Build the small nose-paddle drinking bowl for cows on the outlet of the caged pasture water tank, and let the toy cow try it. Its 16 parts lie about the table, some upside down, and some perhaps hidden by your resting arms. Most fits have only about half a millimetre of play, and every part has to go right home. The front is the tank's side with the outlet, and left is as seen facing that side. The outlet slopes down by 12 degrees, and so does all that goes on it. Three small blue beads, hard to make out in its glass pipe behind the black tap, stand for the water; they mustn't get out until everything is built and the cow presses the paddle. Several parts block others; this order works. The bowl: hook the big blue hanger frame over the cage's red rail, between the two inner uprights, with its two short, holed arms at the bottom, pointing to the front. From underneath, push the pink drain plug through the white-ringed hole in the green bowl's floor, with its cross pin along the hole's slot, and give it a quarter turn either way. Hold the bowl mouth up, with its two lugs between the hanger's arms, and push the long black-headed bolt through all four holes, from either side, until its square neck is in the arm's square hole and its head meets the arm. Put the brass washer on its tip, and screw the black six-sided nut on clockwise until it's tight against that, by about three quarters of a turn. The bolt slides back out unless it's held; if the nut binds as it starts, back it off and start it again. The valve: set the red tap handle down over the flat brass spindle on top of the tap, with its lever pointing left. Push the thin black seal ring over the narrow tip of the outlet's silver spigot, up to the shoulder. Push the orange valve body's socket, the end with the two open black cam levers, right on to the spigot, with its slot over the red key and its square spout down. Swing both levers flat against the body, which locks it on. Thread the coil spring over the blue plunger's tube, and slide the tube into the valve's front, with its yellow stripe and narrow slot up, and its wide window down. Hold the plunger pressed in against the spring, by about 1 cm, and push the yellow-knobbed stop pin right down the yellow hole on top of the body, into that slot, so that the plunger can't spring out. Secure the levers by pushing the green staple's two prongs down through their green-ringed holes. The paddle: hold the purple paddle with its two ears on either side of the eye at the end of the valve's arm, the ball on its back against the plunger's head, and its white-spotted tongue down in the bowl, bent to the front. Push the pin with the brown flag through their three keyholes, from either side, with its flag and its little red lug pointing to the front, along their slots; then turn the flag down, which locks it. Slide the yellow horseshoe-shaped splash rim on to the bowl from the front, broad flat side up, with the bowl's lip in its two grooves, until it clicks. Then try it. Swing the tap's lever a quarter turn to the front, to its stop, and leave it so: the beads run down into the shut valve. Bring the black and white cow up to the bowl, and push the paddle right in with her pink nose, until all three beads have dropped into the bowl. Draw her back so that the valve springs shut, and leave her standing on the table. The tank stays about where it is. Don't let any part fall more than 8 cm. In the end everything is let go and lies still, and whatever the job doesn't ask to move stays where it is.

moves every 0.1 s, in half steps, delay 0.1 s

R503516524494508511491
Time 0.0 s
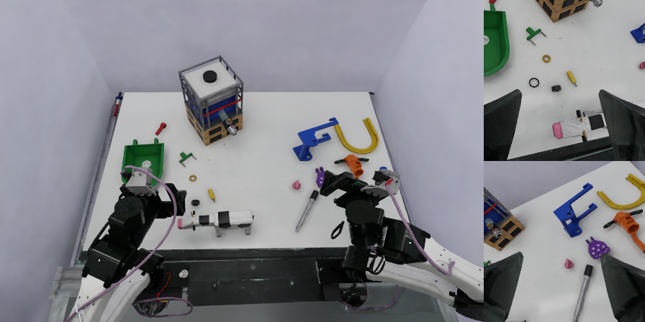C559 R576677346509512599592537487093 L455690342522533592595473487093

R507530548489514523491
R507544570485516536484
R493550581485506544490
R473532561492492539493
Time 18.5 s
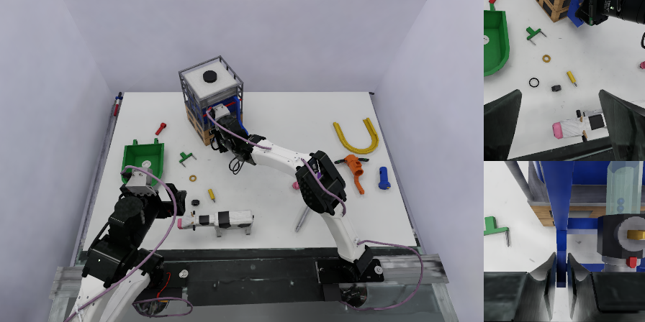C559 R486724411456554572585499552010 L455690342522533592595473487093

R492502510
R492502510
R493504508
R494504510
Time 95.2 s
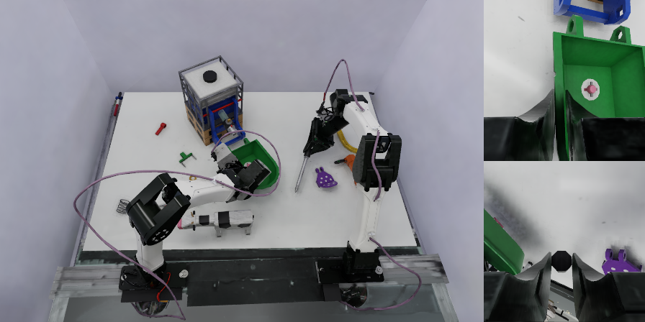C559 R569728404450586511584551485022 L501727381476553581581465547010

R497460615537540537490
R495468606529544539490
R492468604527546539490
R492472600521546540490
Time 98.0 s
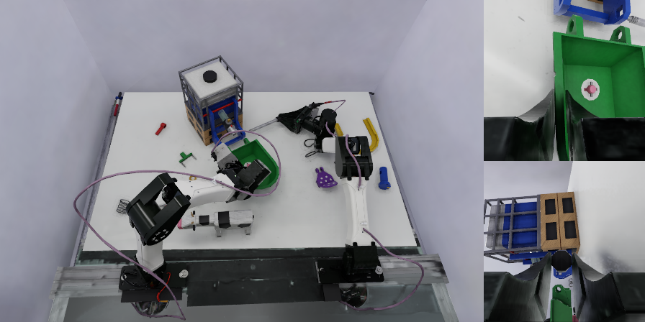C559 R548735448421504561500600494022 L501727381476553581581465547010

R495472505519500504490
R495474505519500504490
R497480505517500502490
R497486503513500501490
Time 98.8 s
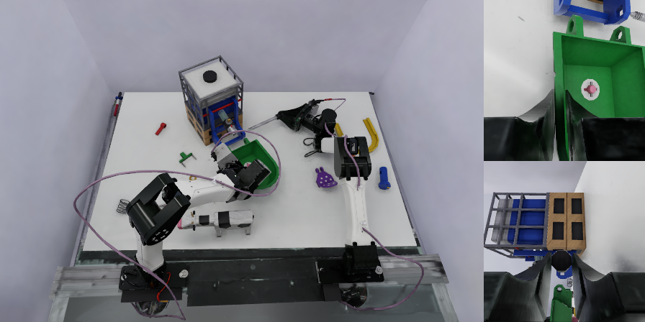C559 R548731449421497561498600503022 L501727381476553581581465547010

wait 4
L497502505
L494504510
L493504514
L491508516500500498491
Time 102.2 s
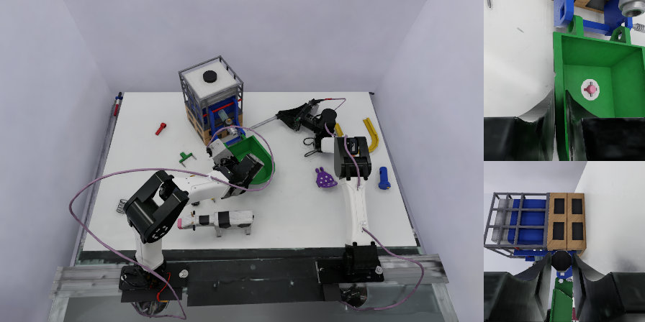C559 R548731449421497561498600503022 L497728386477553582580463547010

L491504514
L491506514
L491506514
L491508514
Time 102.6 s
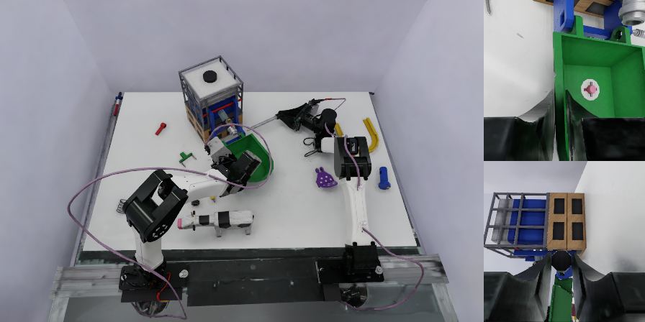C559 R548731449421497561499600503022 L496728388477553582580462547010

L492508512
L494508510
L497506507
L497506505
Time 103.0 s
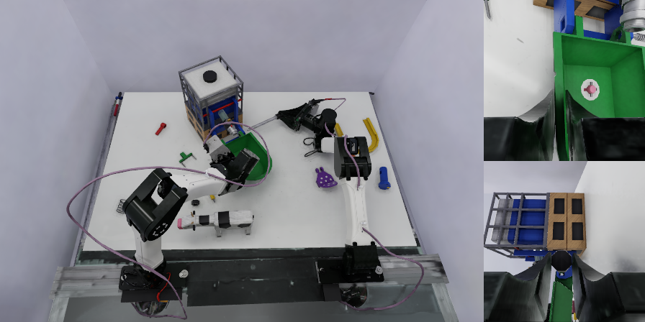C559 R548731449421497561499600503022 L495728389477553582580463547010

L498506502
L498506502
L498504502
L498506502
L500504502
hold
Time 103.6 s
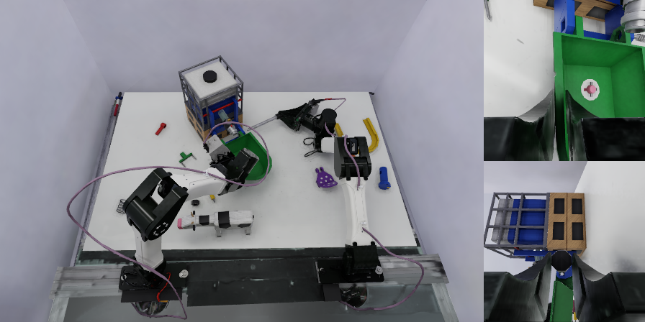C559 R548731449421497561499600503022 L495729390477553582580463547010

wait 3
L502498500
L503496497
L503496497
L503496497
L503496497
L503496497
L502496498
L502496500
L500496500
L500496500
hold
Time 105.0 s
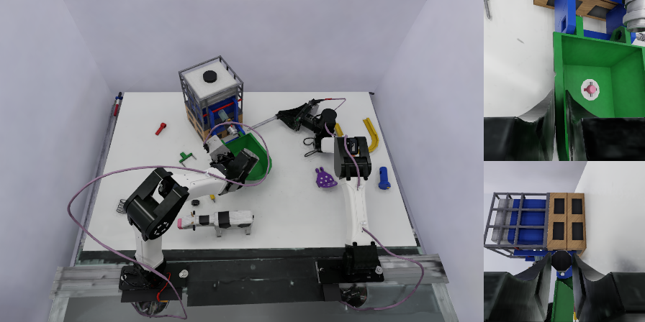C559 R548731449421497561499600503022 L495729390477553581580463547010

hold
hold
hold
L500496500
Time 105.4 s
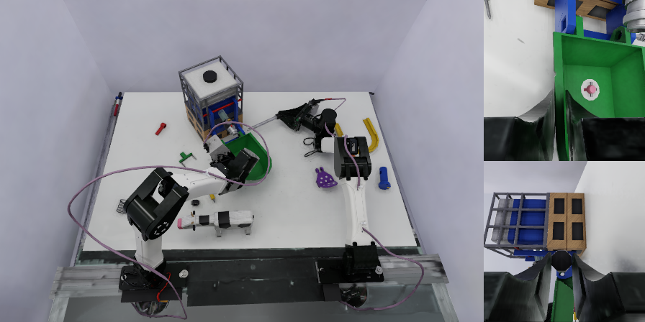C559 R548731449421497561499600503022 L495729390476553581580463547010

L500494500
L500496500
L500496500
L500496500
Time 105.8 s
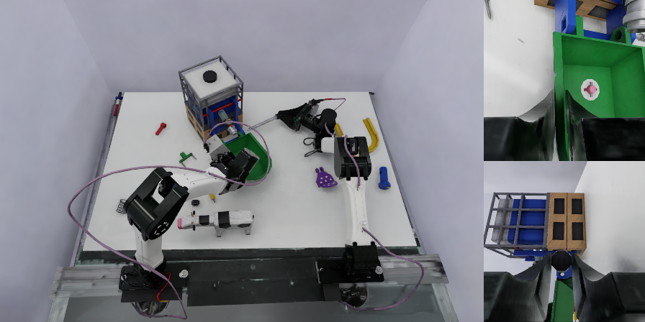C559 R547731449420497561499600503022 L495729390476553581580464547010

L500496500
L500496500
L500496500
L500496500
L500496500
hold
L500496502
L500496502
L498496502
L500496502
R495500497
R490498494
R488498490500498498490
R483498489
R480498486
R480498484500498498490
R485496487
R488486490
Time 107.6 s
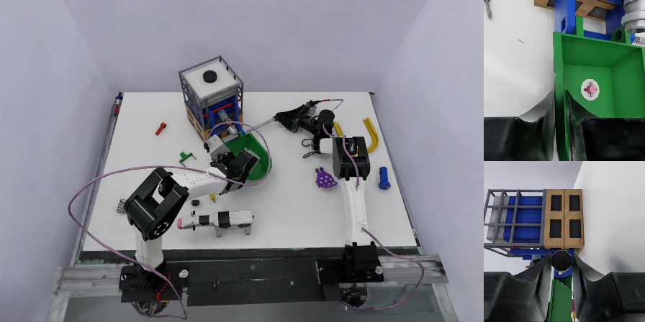C559 R545733447419499559499600501022 L495729390476553581580464547010

R490482494
R492482493
R490480492
R490480492
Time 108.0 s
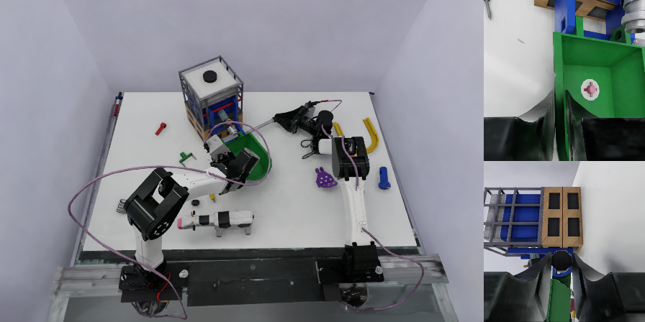C559 R544734447419499559499600501022 L495729390476553581580464547010

R490478492
R490474494
R491472496
R491470496
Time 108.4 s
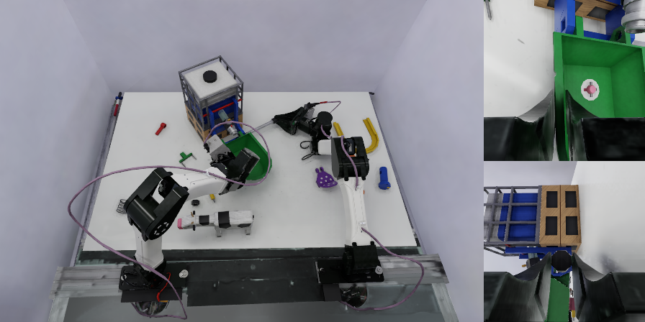C559 R544735446419500559500600500022 L495729390476553581580464547010

R491470498
R491470498
R491470498
R491470496
R491468498
R491468498
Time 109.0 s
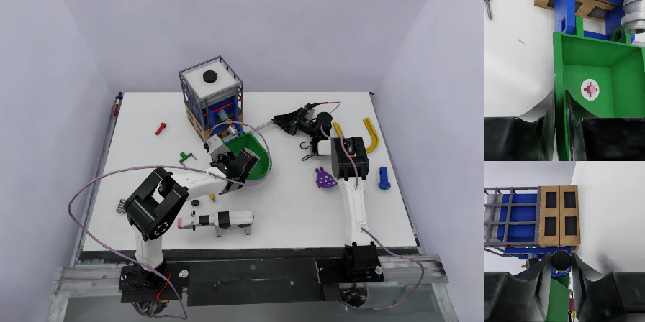C559 R544735446420500560500600500022 L495729390476553581580464547010

R492470500
R494478499
R497490497
hold
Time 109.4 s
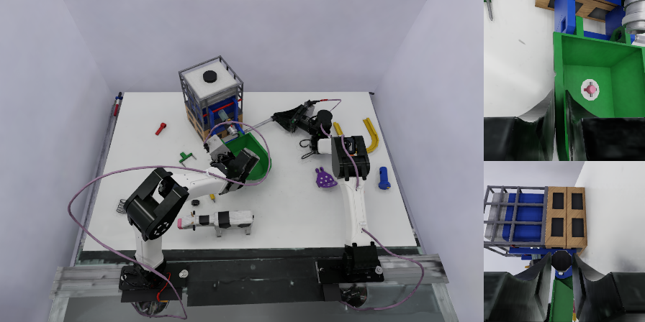C559 R542730446420498559500600504022 L495729390475553581580464548010

R506508499
R511506502
R511506504
R509506502
R504506501
R504506501
R504506501
R504506501
R504506501
R498506498 L502502502
R492506493 L502504502502502498491
R488506492 L502504502
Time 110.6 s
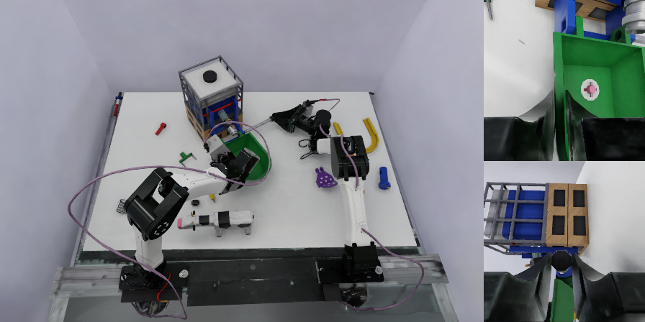C559 R541731445419498559499600503022 L495728390476553581580464548010

R483502489 L502504500
R483500489497500495490 L504504499
R486498491492500490490 L506506499
R484494491508498498490 L504506501
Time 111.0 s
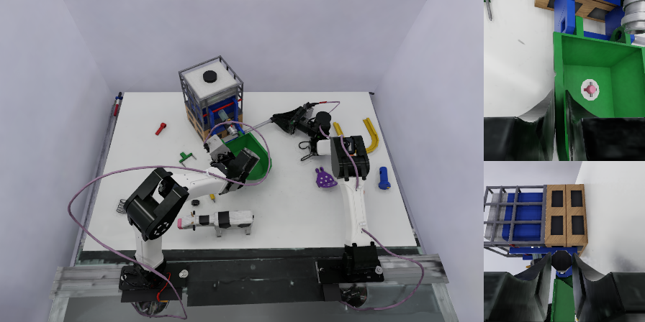C559 R542732445421500561499600498022 L495728390476553582580463547010

R480490494524496507490 L501504504
R478498495511496502490 L498506502
R474506495492496492490 L500504502
R474508493498496498490 L502504500
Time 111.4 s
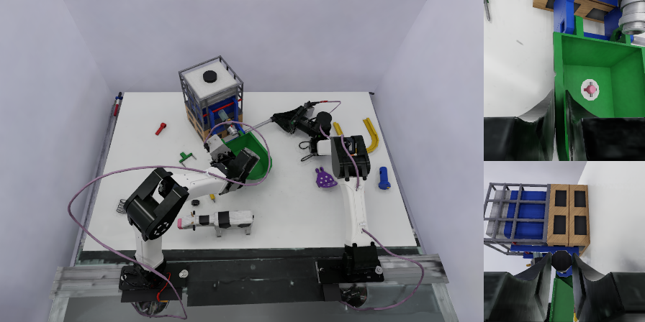C559 R542731444421498561499600503022 L495728390476552582580463547010

R476504493514496507490
R479502490506498501490 L505504497
R482506492490498492490 L507502494502502498491
R480510492496498499490 L505504493
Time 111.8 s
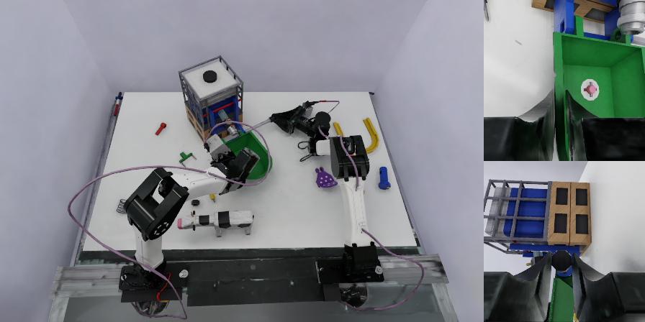C559 R540730444420497560499600503022 L496728390476552582580463547010

R478502493514498507490 L503504495
R476500495506498501490 L503504495
R474508495490498490490 L501506496
R478514495489496494490 L495506497498500500491
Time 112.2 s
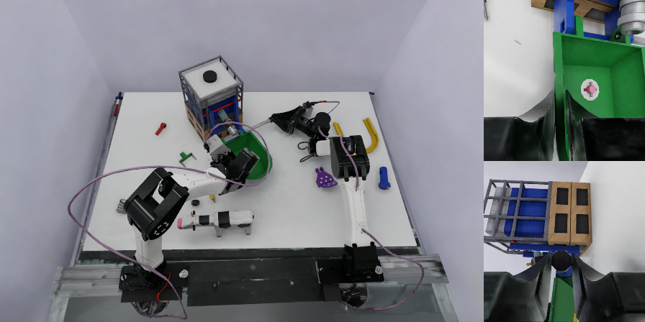C559 R540730443420497560499600504022 L496728390477552582580462547010

R482508492498496498490 L492504500
R484500493506498501490 L494502501
R487502495508498500490 L496502499
R489504496506498501490 L495502497
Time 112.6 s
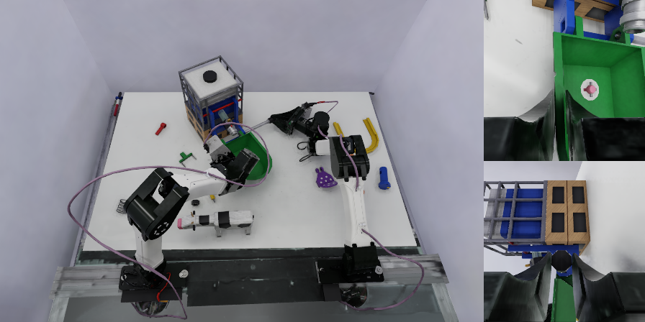C559 R539730443420499560500600501022 L496729390477552582580462546010

R489506496 L495502497
R487506497 L495504497
R487508497 L495504495
R489508496 L495504495
